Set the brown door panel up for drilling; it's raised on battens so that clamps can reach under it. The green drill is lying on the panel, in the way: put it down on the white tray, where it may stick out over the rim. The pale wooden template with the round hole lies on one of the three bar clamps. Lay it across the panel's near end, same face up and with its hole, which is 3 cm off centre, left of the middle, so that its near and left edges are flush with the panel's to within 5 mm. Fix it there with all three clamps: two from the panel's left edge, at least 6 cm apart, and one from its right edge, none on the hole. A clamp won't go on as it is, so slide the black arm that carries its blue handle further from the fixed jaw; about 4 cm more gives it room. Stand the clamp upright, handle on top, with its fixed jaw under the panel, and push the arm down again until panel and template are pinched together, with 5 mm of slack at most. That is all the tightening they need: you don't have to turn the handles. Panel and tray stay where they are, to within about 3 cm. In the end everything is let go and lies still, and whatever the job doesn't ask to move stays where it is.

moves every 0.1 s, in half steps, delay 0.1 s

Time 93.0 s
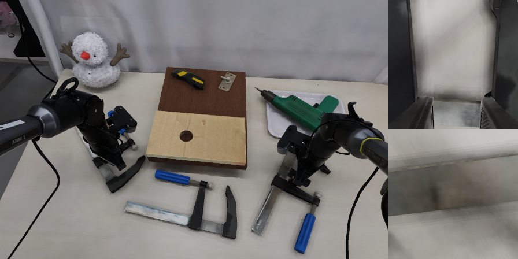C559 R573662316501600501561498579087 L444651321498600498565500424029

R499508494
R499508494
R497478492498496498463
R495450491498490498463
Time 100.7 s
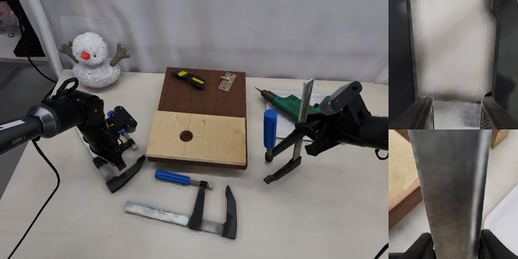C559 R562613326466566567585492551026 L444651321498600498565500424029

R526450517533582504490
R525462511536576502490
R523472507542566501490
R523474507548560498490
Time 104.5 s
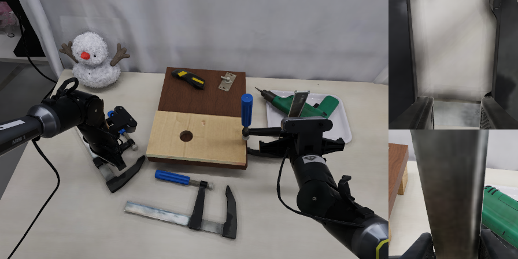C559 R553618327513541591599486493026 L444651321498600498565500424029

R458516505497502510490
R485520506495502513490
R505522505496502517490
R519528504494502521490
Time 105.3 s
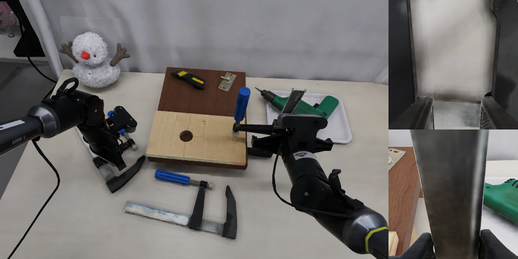C559 R551620329508542590600499491026 L444651321498600498565500424029

R501522494493500505490
R501522494493502505490
R503520494493502505490
R503520494494502503490
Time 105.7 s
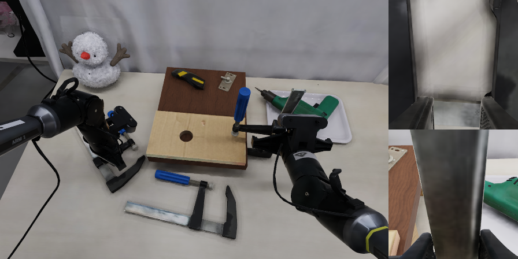C559 R551621329508543590600499492026 L444651321498600498565500424029

R504516496494502503490
R502512496
R502510496
R500510496
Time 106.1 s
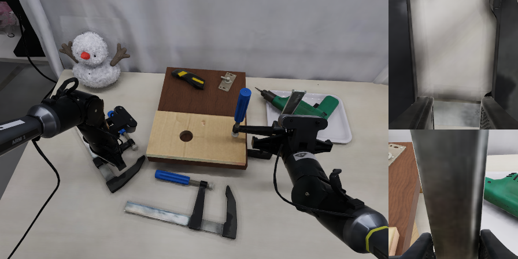C559 R552621329508544590600500491026 L444651321498600498565500424029

R500510496
R500510498
R498510498
R498508498
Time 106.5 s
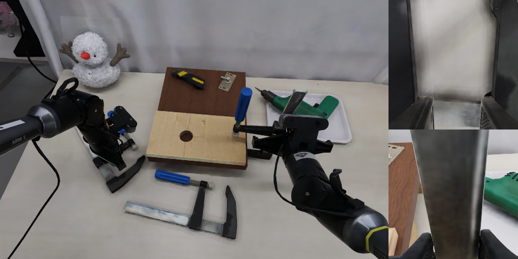C559 R552621329508544589600501490026 L444651321498600498565500424029

R498508498498498500514
R498508498
R498508498
R497532490490496497491
R499538488488498497490
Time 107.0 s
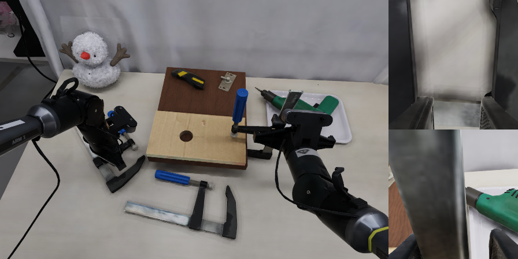C559 R552617330509539592599502490034 L444651321498600498565500424029

R499536488488498497494
R499536488488498497500
R497532488490498499500
R497524492492498499500
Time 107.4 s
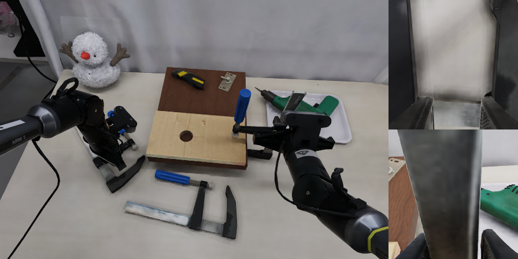C559 R552620329508542591600501490029 L444651321498600498565500424029

R500514496
R500506498
hold
hold
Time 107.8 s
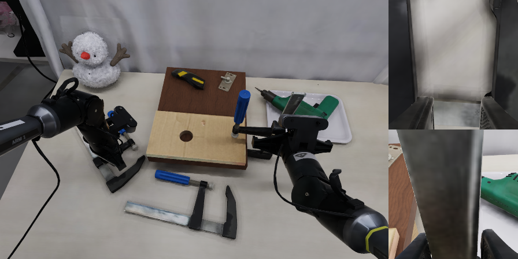C559 R552621328508544590600501491029 L444651321498600498565500424029

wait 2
R502516502
R504532502
R506542499
R507540495504502500500
R507548491
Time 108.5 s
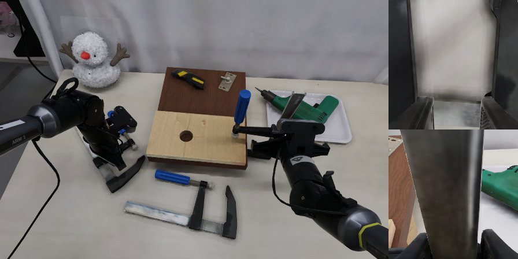C559 R552625329508541591600501491029 L444651321498600498565500424029

R506562485498502498500
R504572481494500497500
R503576477492500497500
R503578475490500499500
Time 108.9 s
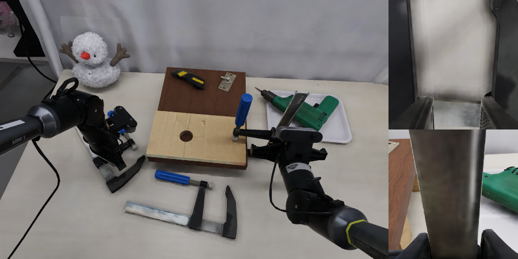C559 R553630328509537592600500490029 L444651321498600498565500424029

R503580475488500501500
R505584473486500502500
R504596469482498502500
R504592467478498501500
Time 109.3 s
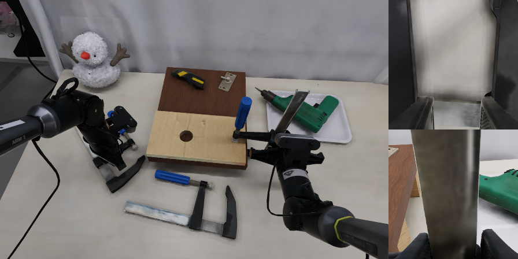C559 R553632329509529595599503490029 L444651321498600498565500424029

R504590465472498499500
R502592466466498498500
R504592465465498496500
R504592465465500496500
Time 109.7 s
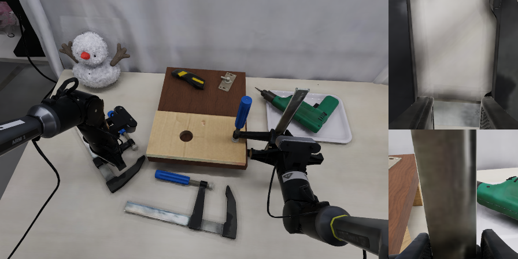C559 R553632329508526596599504490029 L444651321498600498565500424029

R504592465465500496500
R504592465465498496500
R502592464463498496500
R502544482476500499500 L502526502
R502494500488500501500 L502550502
R499492494486500500521 L502566502
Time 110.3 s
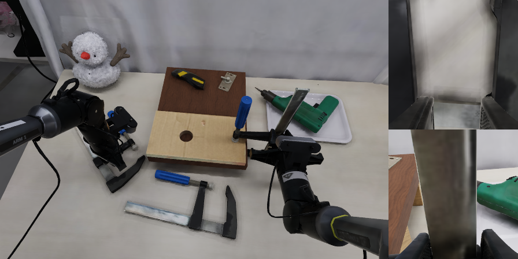C559 R553632329508529596599504491029 L444654321498600498565500424029

R501488490486500500521 L502570502
R496480464488502499511 L502548502
R491472443490500499500 L502528504
R489468423494500501500 L502514504
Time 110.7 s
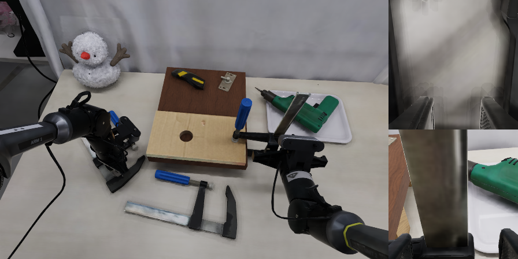C559 R554631323509538592599503489049 L444663321498600497565499424029

R484470415494498503500 L502512502
R485476443 L500508502500500498540
R489484473 L500506500500500498540
R491488495 L500504500500500500540
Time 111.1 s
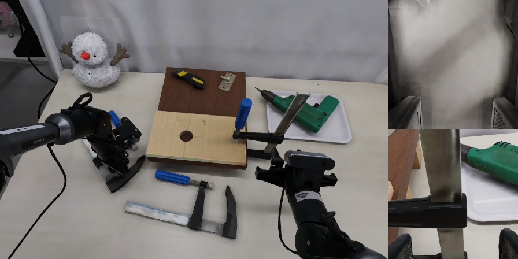C559 R553628313509541591599504488049 L444664321498600498565500424052

R490488499 L502504498500498500529
R490488501 L500506498500498500517
R490488501 L498506500500498500506
R494490501 L498504500
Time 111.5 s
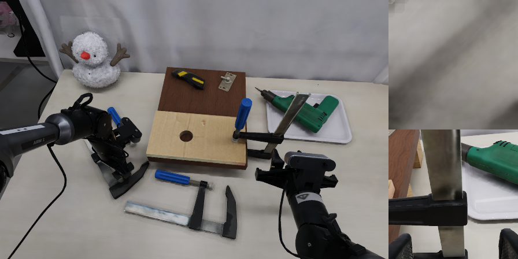C559 R553628313509541591599504489049 L445663321498600498564500423087

R496492500 L498504500
R498494502 L498504500
L496478500500494500463
L496450502498492500463
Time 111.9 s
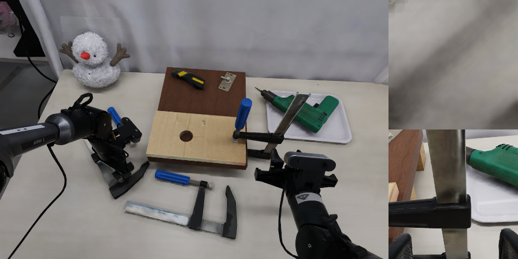C559 R552627312508540591599504489049 L445663321498600498565500424074

L479446513496460498477
L465446526494428497495
L448462540494394497500
L441474545490376497500
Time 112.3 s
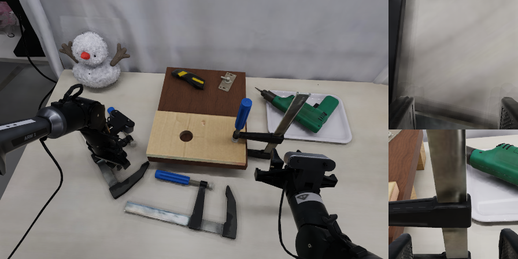C559 R552627313508540591599504489049 L440658324500600495586498449051

L437484544488370497500
L436488542486368498500
L437486544486368498500
L439486546486370500500
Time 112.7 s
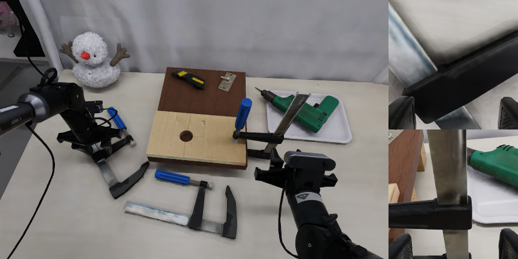C559 R552627313508540591599504489049 L428658331505599490597497523051

L461486531490414499500
L482486514494458499500
L498486504498490498500
L504486504
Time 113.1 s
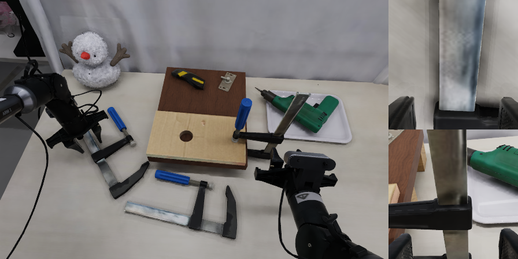C559 R552627313508540591599504489049 L422658334509599488581500558051

L502486504
L502486504
L502488504
L500492502
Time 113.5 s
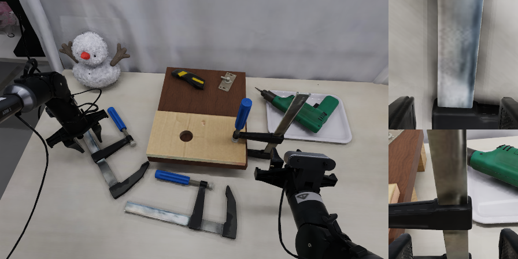C559 R552627313508540591599504489049 L422657334509599487581500558051

L500494502
L500496500
L500496502
L502516502502504500500
L502536502502510500500
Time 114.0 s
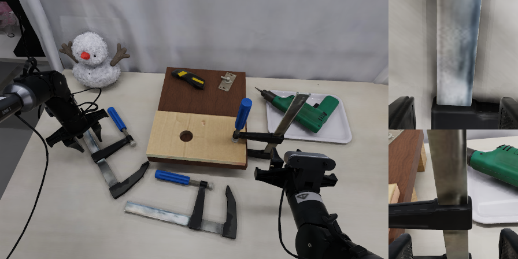C559 R552627313508540591599504489049 L422656334509599487581500558051

L502548502502508500500
L502556498
L502552496
L502544496
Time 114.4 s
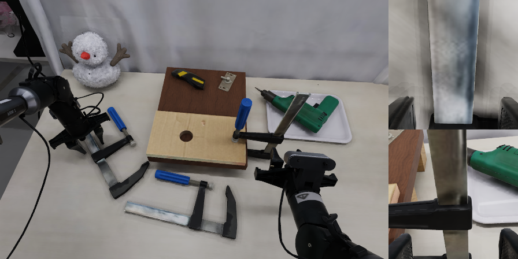C559 R552627313508540591599504489049 L422662335509599488583499556051

L502530496498502500460
L501522494498502500460
L503516494498502500464
L504514496500500500475
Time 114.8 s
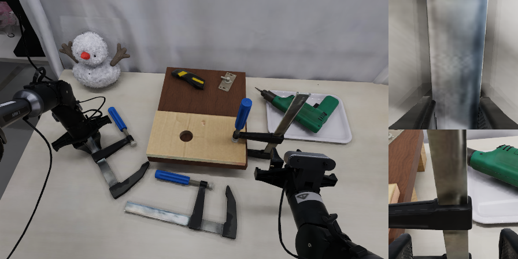C559 R552627313508540591599504489049 L422664335509599488583499555026

L503514494498500500475
L503514494498502500475
L493494493510500501490
L481472492520496502490
L473454491526496501490
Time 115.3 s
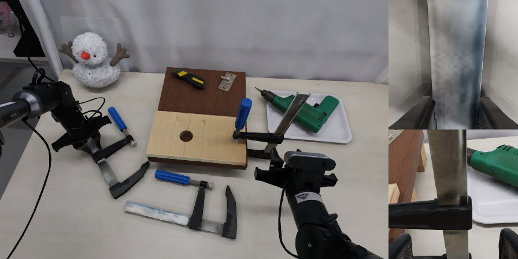C559 R552627313508540591599504489049 L422664335509599493583496556026

L465436496530496502490
L473438507526498501490
L482446520522500501490
L491458523516502500490
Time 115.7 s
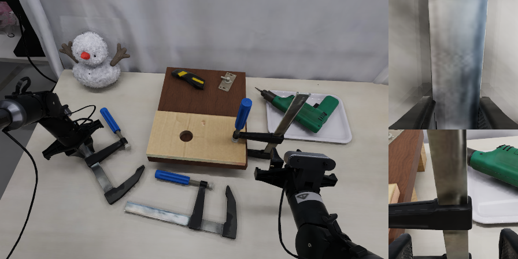C559 R552627313508540591599504489049 L419661330509600500582493557026

L493462523514502500490
L493464523512502501490
L495464523512500501490
L494468521510500501490
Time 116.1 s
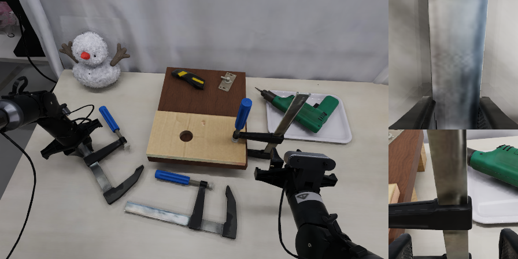C559 R552627313508540591599504489049 L418659331509600502582492556026

L496474519508498499490
L498484514506498499490
L499490508
L502496504
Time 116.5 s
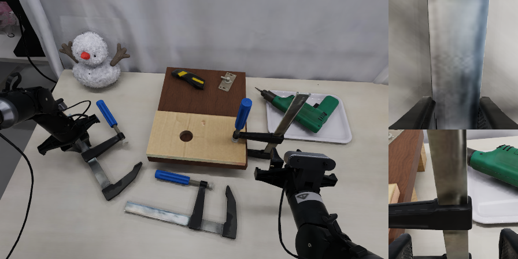C559 R552627313508540591599504489049 L418657333508600505583490556026

hold
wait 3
L492474497524496499490
L481446492548492498490
L483418490571494502490
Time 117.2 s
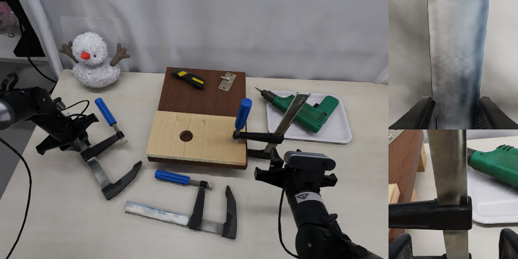C559 R552627313508540591599504489049 L417653332509598515582484556026

L485402492583496504490
L496392496590504513490
L502384504595510523490
L514380516597516533490
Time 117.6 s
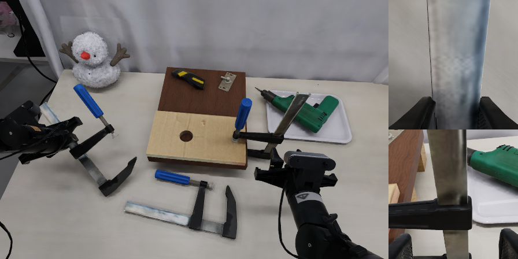C559 R552627313508540591599504489049 L416637328506583556584466542026

L519374526599522539490
L529368543596524547490
L539358556596522549490
L559382576586526560490
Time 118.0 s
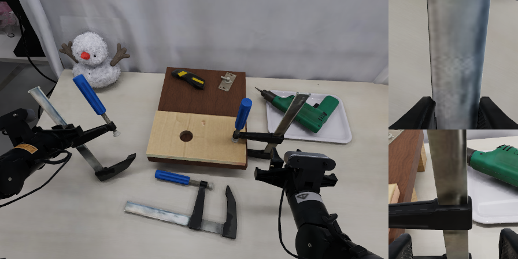C559 R552627313508540591599504489049 L422623330504553585596476511026

L575406588578526565490
L590454596564524565490
L602486599553520560490
L573474572544512535490
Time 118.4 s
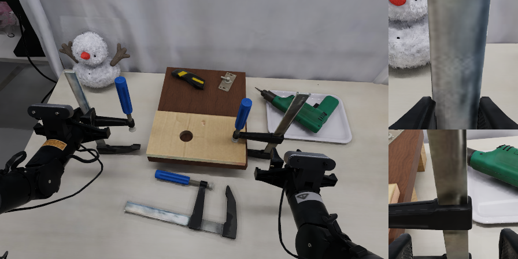C559 R552627313508540591599504489049 L436621343507530595599511490025

L537474538530504517490
L510476513519500504490
L501476508516498500490
L501476508516500502490
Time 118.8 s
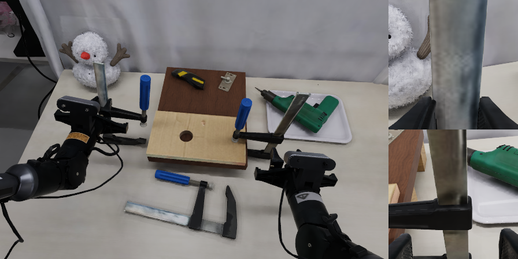C559 R552627313508540591599504489049 L441621347507525597598518488025

L501476508514500502490
L501476506514500500490
L500478504512500501490
L500478504510500501490
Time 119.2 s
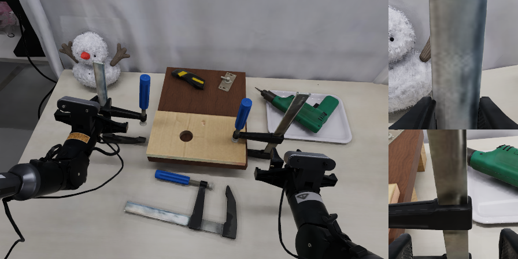C559 R552627313508540591599504489049 L441621348507522597598519489025

L502480502508500499490
L502480502508502499490
L502482502506502499490
L502482502506500499490
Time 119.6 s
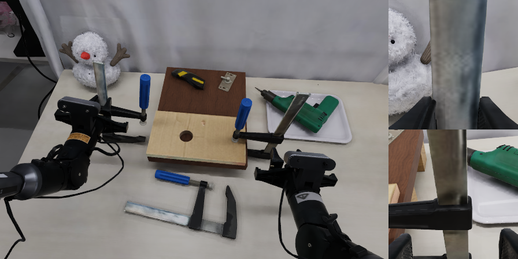C559 R552627313508540591599504489049 L441621348507521597597520489025

L498484502
L498486502
L498488500
L498490500
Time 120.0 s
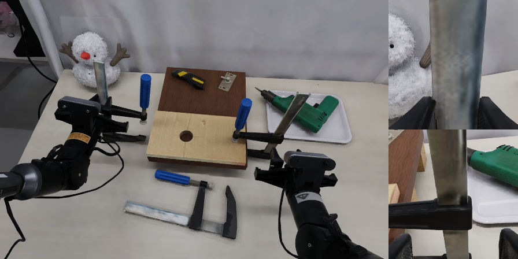C559 R552627313508540591599504489049 L441620348507520598597520489025

L498492500
L500496500
hold
hold
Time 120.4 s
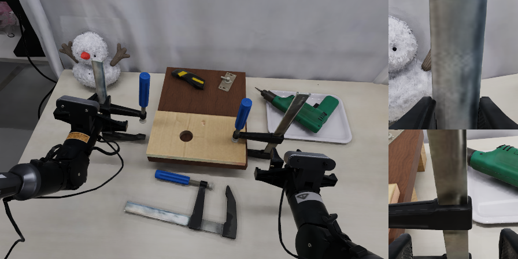C559 R552627313508540591599504489049 L441619348507519598598519490025

hold
L522500501508502499490
L542502501518502496490
L560502499517502494490
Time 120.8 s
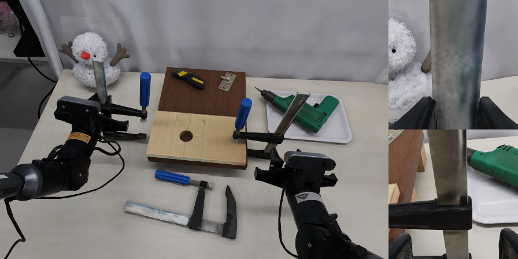C559 R552627313508540591599504489049 L442619348507517598598519490025

L568504498511502491490
L566502496505500487490
L562502497501498488490
L530508502498498486490
